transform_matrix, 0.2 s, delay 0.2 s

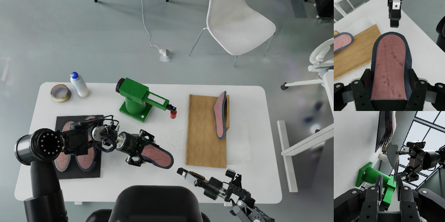R 246 -105 166, 47 87 -17, -23 31 92, 25. L 314 10 171, -10 -72 -68, -86 41 -30, 68. Camera 67 -31 1179, 40 -1 -92, 2 -100 2
right matrix: -0.852 -0.233 0.469 0.246 0.392 0.312 0.866 -0.105 -0.348 0.921 -0.174 0.166; gripper: 0.025
left matrix: -0.496 -0.862 -0.101 0.314 -0.560 0.407 -0.722 0.010 0.664 -0.302 -0.684 0.171; gripper: 0.068

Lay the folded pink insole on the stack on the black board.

right matrix: -0.781 -0.267 0.564 0.270 0.423 0.438 0.793 -0.142 -0.459 0.859 -0.229 0.141; gripper: 0.026
left matrix: -0.242 -0.968 0.064 0.344 -0.693 0.127 -0.710 0.056 0.679 -0.216 -0.701 0.174; gripper: 0.052
